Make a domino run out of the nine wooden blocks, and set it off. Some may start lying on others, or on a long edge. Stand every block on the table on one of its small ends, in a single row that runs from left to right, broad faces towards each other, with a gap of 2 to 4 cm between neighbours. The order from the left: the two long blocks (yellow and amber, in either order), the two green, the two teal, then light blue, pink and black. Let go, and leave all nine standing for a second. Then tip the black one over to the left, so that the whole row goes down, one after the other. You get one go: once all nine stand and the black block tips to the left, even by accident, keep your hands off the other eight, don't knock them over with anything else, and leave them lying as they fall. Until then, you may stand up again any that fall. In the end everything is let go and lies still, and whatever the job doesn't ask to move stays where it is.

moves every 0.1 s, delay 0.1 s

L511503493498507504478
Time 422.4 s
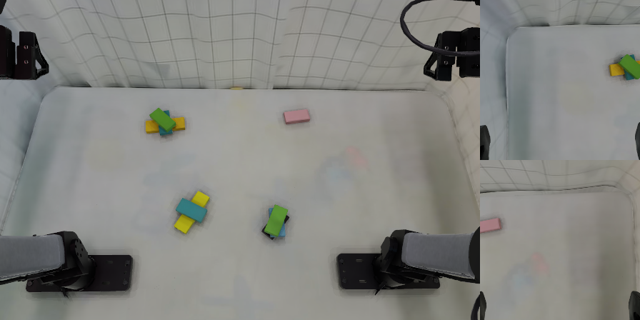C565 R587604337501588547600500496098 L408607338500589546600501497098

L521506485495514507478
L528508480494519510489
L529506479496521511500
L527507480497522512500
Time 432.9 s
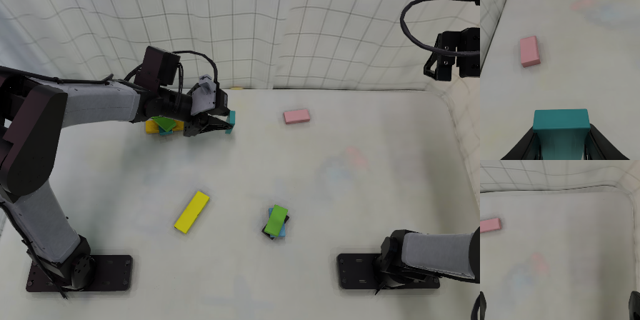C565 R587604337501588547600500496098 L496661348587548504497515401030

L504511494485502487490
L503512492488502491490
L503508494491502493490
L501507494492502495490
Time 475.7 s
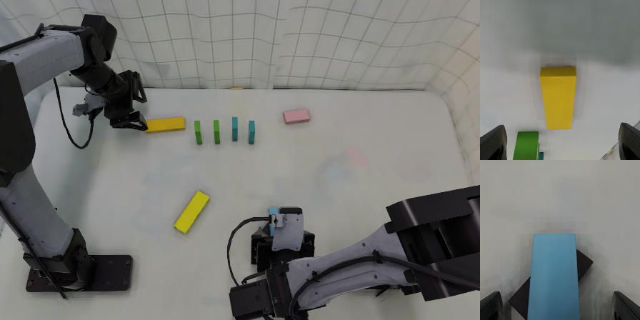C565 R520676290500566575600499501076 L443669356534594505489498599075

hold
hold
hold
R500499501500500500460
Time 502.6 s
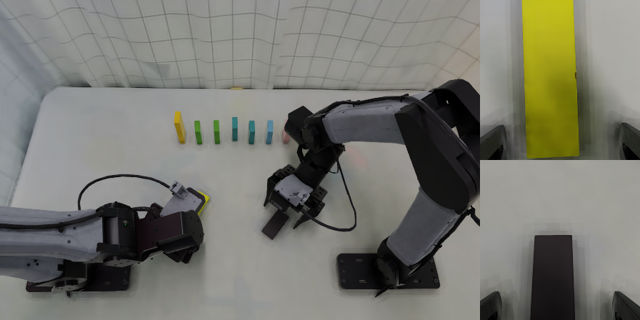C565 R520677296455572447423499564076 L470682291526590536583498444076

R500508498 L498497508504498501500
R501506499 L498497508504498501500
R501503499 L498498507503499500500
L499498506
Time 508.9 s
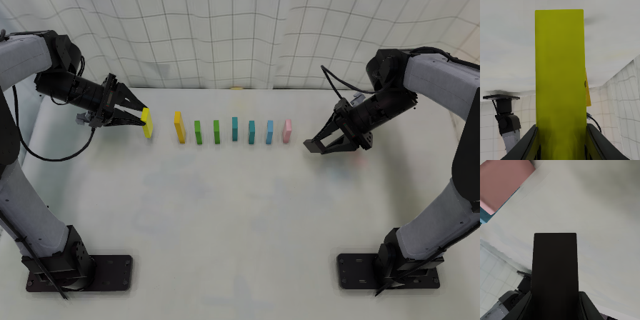C565 R543660331433572484563544436030 L448656347582557497512488599031

R504495530482528500490 L520517502488491487490
R504496530482528500490 L519516497488494489490
R504496530482528501490 L516506495490497491490
R504497529482529501490 L512499496492498492490
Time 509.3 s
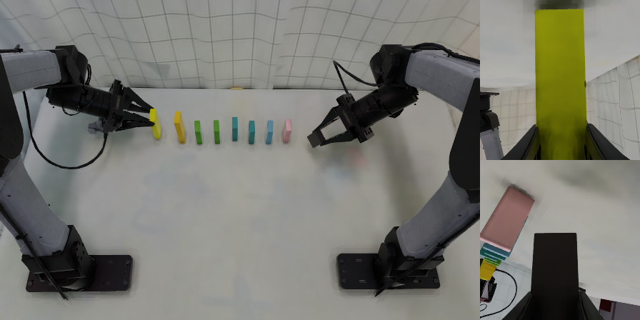C565 R544661336431572489543528414030 L451663349585552502502493600031

R504498529481529501490 L509496497495498493490
R503499528481529502490 L509496497496499493490
R498506527482526502490 L509496496496499494490
R493513525484524502490 L508496496496500494490
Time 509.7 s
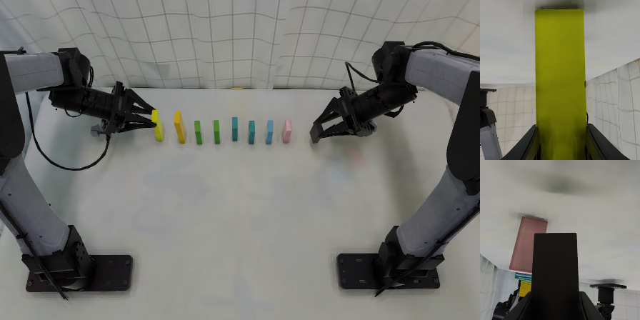C565 R545663342430571495518511402030 L452663349586551502500495600031

R489519517488517503490 L508496496496500494490
R487524507490511503490 L508496497496500495490
R490519497491505503490 L508496497497500495490
R494510496493503502490 L508496497497500495490
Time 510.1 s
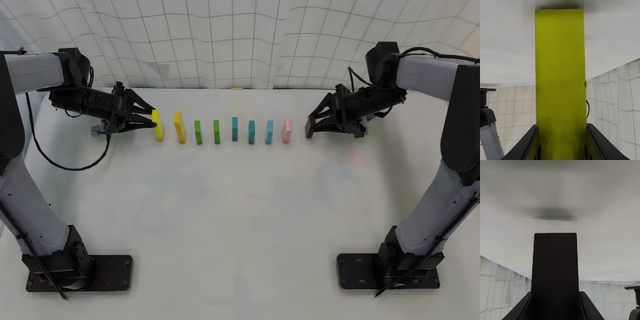C565 R543670347429571502502504400030 L452663349586551502500495600031

R498501499497502502490 L508496497497500495490
R498500500 L508496496496500495490
R498500500 L508496496496500495490
R498499500 L508496497496500495490
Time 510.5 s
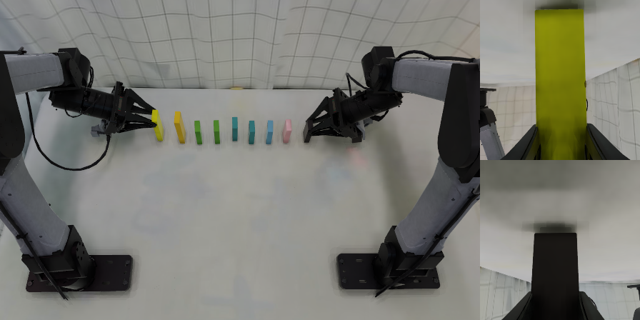C565 R542672347429571500499500400030 L452663349586551502500495600031

R498499501 L508496497497500495490
R498499501 L508496497497500495490
R498499500 L508495496496500494490
R498499501 L508495496496500494490
R498499501 L508495497497500495490
R498499501 L508496498497500495490
R498499501 L508496497497500495490
R498499501 L508495497497500495490
R498499501 L508495496496500495490
L508496496496500495490
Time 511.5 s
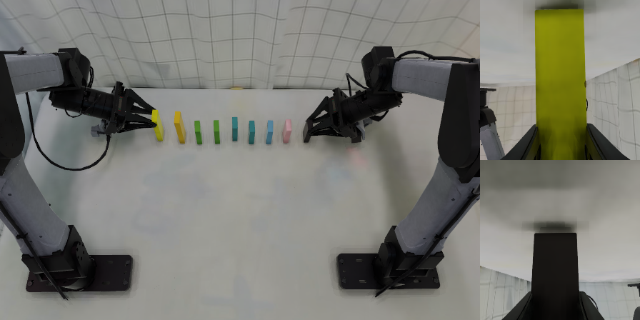C565 R542671347429570500499500400030 L452663349586551502500495600031

L508496497497500495490
L508495497497500495490
L508496496496500494490
L508496496497500495490
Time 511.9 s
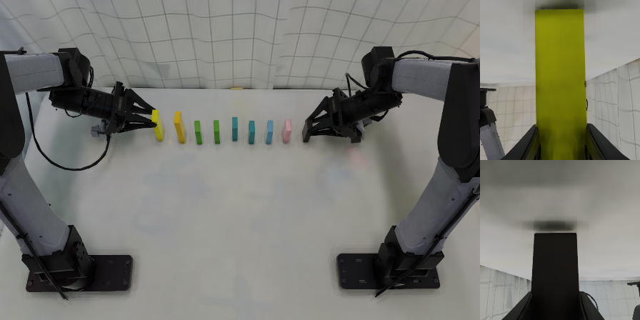C565 R542671346428570500499499400030 L452663349586551502500495600031

L508495497497500495490
L508496496496500495490
L508496496496500495490
L508495497497500495490
L508495497497500495490
R498501501 L512496496496501494490
R496502502 L517496495496502493490
R496503501 L518496494495502492490
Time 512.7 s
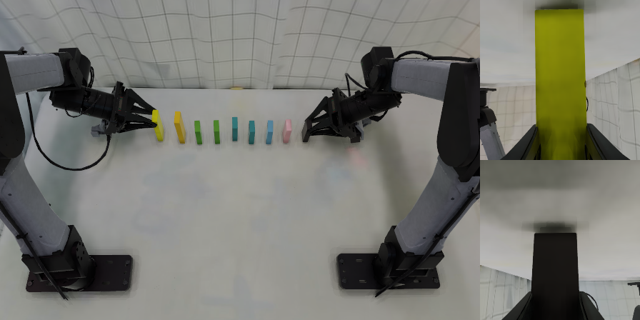C565 R541672347428569500500500400030 L452663349586551502501495600031

R498502499 L516497495495501492490
R500501499498500500530 L512496495495500493529
R500500499498500500530 L509496495495500494529
R500499499499500500523 L508495495495500494523
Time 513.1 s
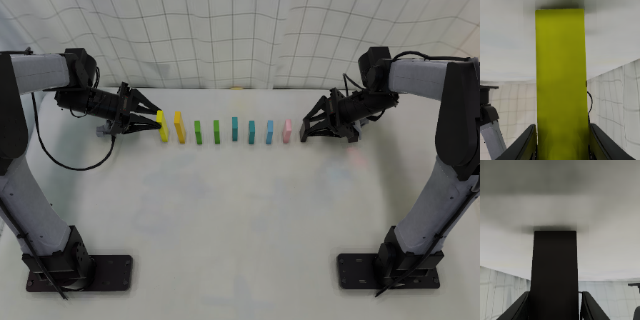C565 R541672347428569500500500400046 L455663349587550500502496600046

R501497500 L508495496496500494500
R509497501 L499483498498500495500
R518497501 L490471500500500496500
R521497504 L486465507505500497500
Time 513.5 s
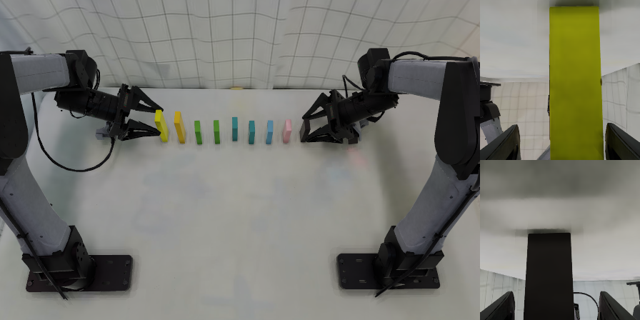C565 R541673346428569498500497400058 L454662346587549497503501600058

R521498506504500500500 L487458505510500498500
R518498505504499500500 L491455493509501498500
R515498502503498500500 L494454488508501498500
R511498503 L498461487508500498500
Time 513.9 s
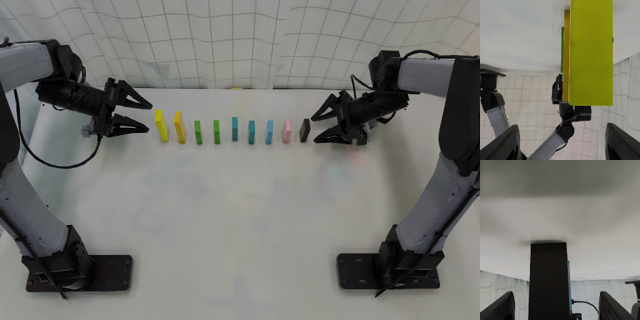C565 R546673346428569498500497400058 L450653344587549497503502600058

R507498504503499499500 L502470485506500497500
R505497504 L505477482502500497500
R505497504 L506483481499500496500
R505497504 L505486484499499496500
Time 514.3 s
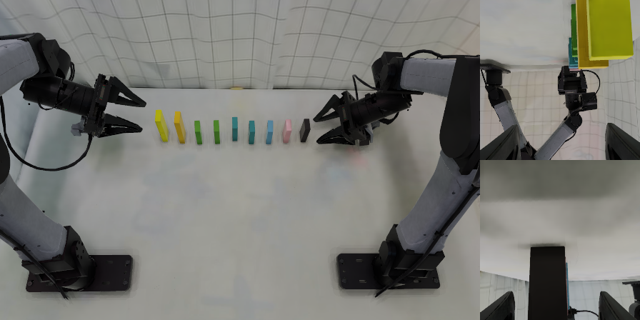C565 R547673345427569498501498400058 L450646339587549498504498600058

R505497504 L505487488500499496500
R505497504 L504486490500499496500
R505497504 L504485491500499496500
R504497504 L503484491500499495500
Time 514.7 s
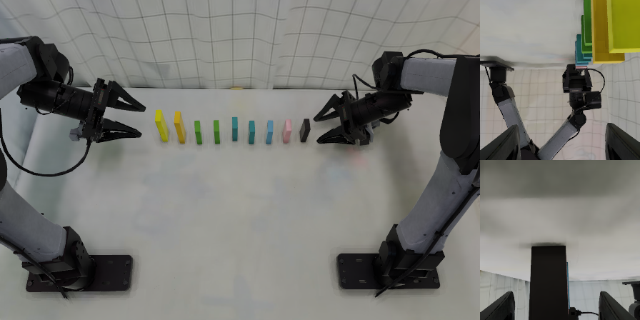C565 R548673346427569498501498400058 L450645335587549497504499600058

R503499502 L503483492500499495500
R502500501 L503483492500498495500
L503485495501498495500
L503486496501498496500
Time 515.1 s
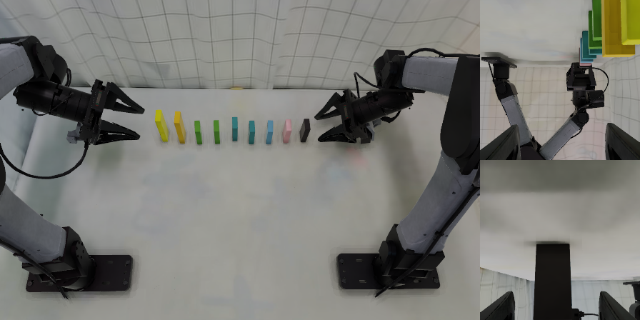C565 R548672346428569499501499400058 L450643333587549496504500600058

L503488497501498495500
L504489497500498495500
L504489498500498495500
L504489498500499495500
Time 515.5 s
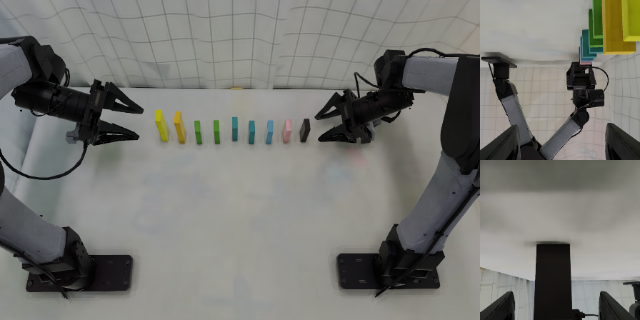C565 R548672347428569499501499400058 L450642333587549497504500600058

L504489498500498495500
L504489499501498496500
L504489499501498496500
L504489499501498496500
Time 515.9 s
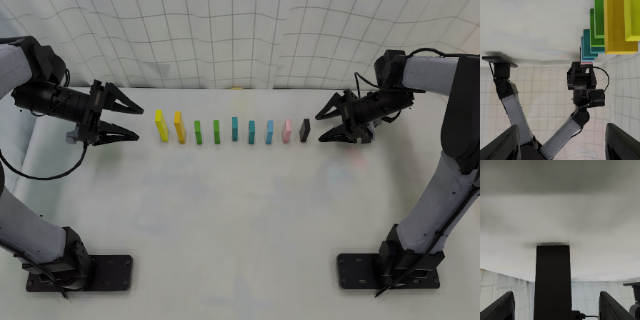C565 R548673347428569499501499400058 L450642333587549496504500600058

L504490499500498495500
L504490499500498495500
L504490499500498496500
L504490499500498496500
L504490499500498495500
L504490499500498495500
L504490499500498496500
L504490499500498495500
L504490499500498495500
L504490499500498496500
L504490499500498495500
L504490499500498495500
L504490499500498495500
L504490499500498496500
L504490499500498496500
L503491500500498496500
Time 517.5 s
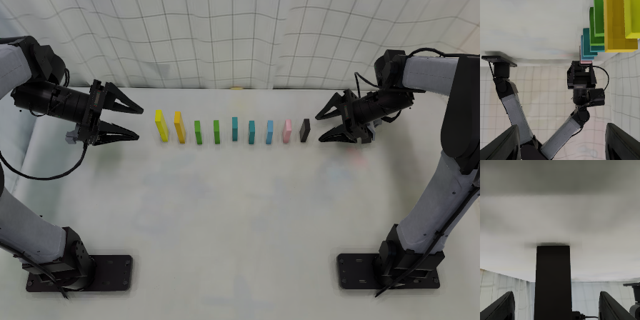C565 R549673347428570499501499400058 L450642333588548497504499600058

L503492500500499496500
L503492500500499496500
L503492500500499496500
R500499500500500500460 L503492500500499496500
R500499500500500500460 L503492500500499496500
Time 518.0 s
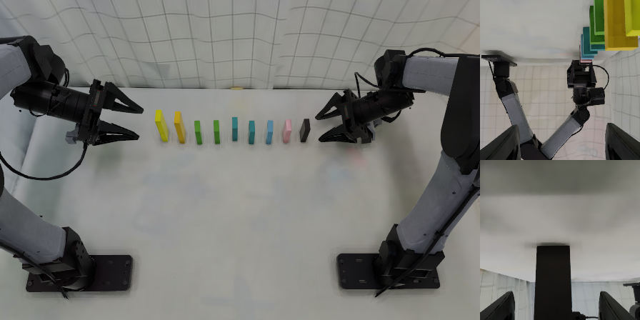C565 R549673346428569499501499400048 L450641332588548497504499600058

R500499500500500500463 L503493500500498496500
R500500500501500500481 L503493500500498497500
L503493500500499497500
L502493500500499497500
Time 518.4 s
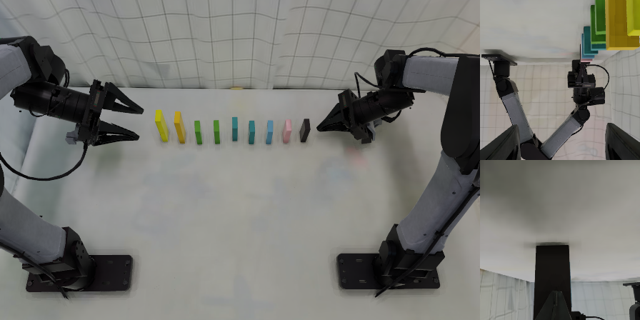C565 R549672346428569499501499400000 L450641332588548497504500600058

L502493501500499497500
L502493501500499497500
L502492501500499497500
L502493501500498497500
L502493501501499497500
L502493501501499497500
L502493501501499497500
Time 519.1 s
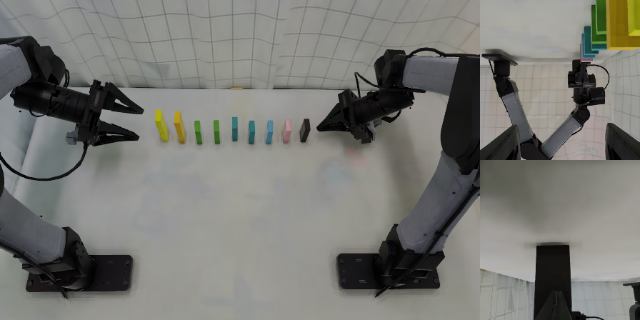C565 R549672347428569499501499400000 L450641332588548496504500600058

L502493501501499497500
R492500500 L502493501501499497500
R483500500499500500500 L502493501501499497500
R479500498497500500500 L502494501
R477501495495500500500 L501496501
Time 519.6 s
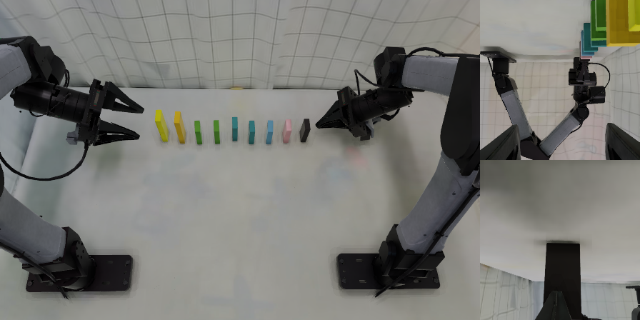C565 R547672348428570501501503400000 L451641332589546497504500600058

R479502495494500500500 L501496500
R480502495494500500500 L500497500
R481502496495500500500 L500497500
R483502498496501500500 L500497500
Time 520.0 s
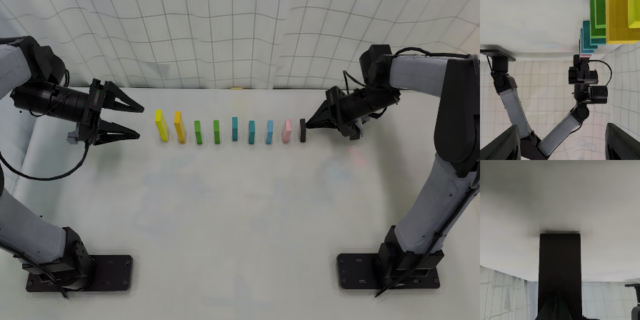C565 R541672348428570499502501400000 L451640332589545497503500600058

R487502498496501500500 L500497500
R490502497496501500500 L500497500
R506496497496501500500 L500498501
R518490497497500500500 L500498501
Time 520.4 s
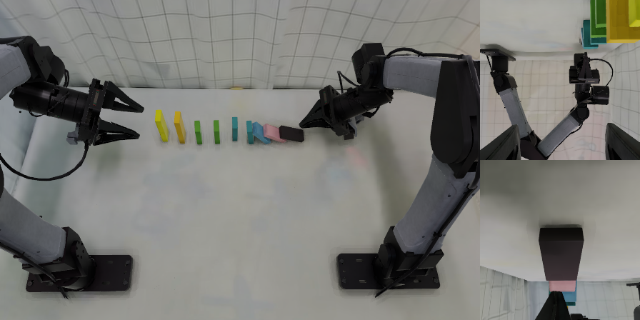C565 R538672348428570498502499400000 L451640332589545497503500600058

R519488499
R523479508504499501540
R524472509505498501540
R522471509506498500540
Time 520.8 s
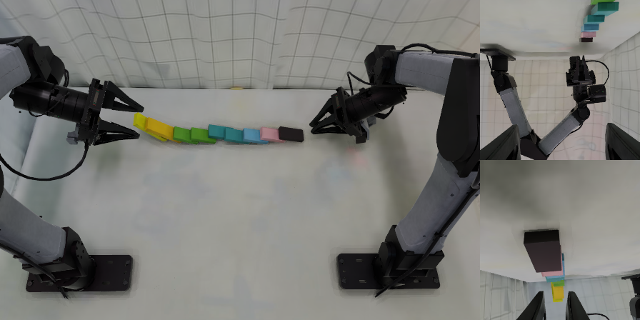C565 R545669345428569494501492400028 L451640332589545497503500600058

R517475510507498500519
R509484508505497500510
R504491506504498500500
R501495505503498500500
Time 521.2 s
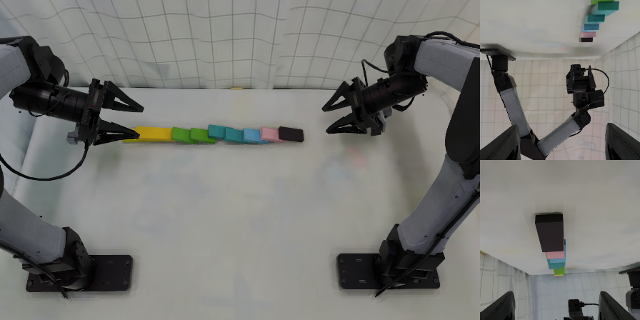C565 R550662346428569496501496400058 L451640332589545497503500600058

R500497504
R500497504
R500497504
R500497504
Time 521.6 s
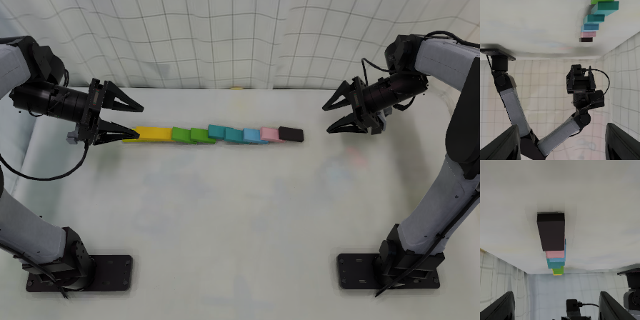C565 R550662346428569496503497400058 L451640332589545498503499600058

R500497504
R500497504
R500498503
hold
hold
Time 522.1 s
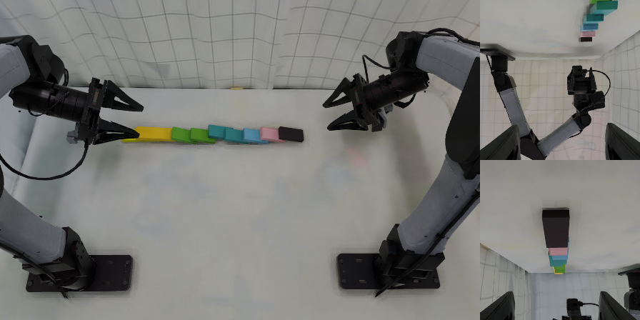C565 R551661347428569497503498400058 L451640332589545498503499600058

hold
hold
hold
R500502500
R500503499
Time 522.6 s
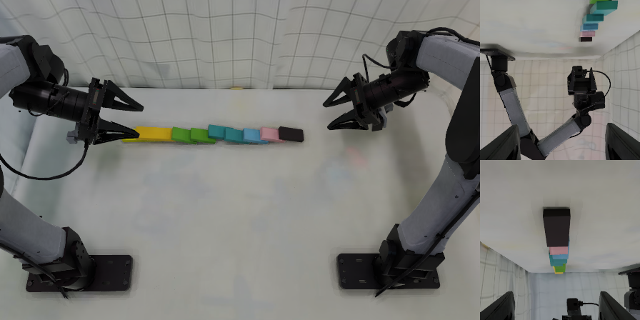C565 R551661348428569497503499400058 L451640332589545498503499600058

R500503499
R500503499
R500503499
R500503499
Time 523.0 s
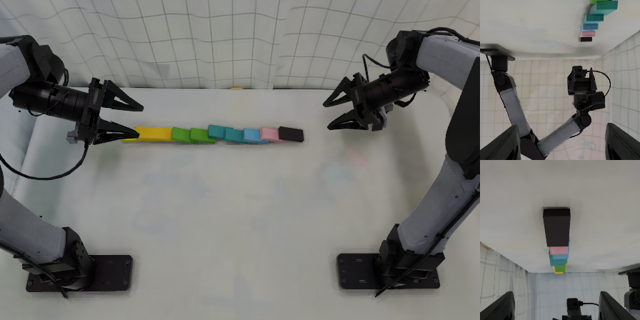C565 R551661348428569497503499400058 L451640332589545498503499600058

R500503499
R500502499
R500503499
R500502499
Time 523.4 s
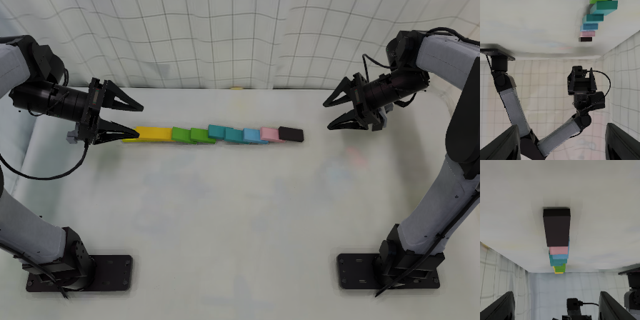C565 R551661348428569497503499400058 L451640332589545498503499600058

R500502499
R500502499
R500502499
R500502499
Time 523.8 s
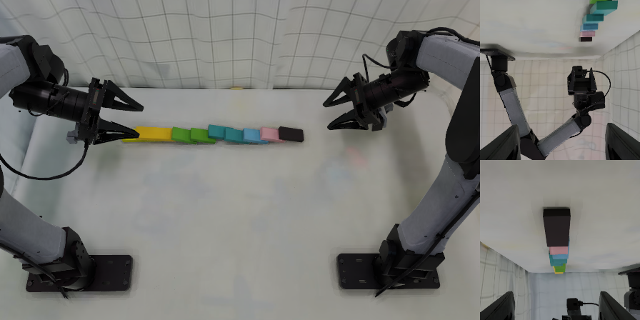C565 R551661348428569497503499400058 L451640332589545498503499600058

R500502499
R500502499
done
